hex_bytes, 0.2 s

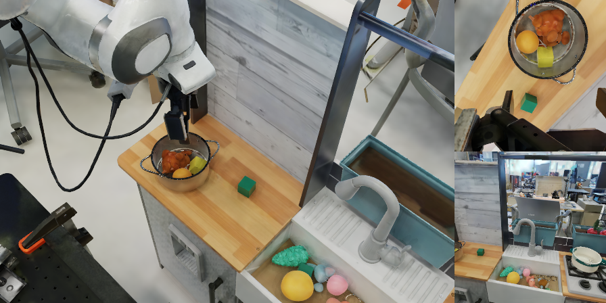R -76 742 607, 10 100 -2, 13 1 99, 88. Camera 1078, 0 81 59, 100 0 0

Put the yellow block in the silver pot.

7FE8067FA800800800011
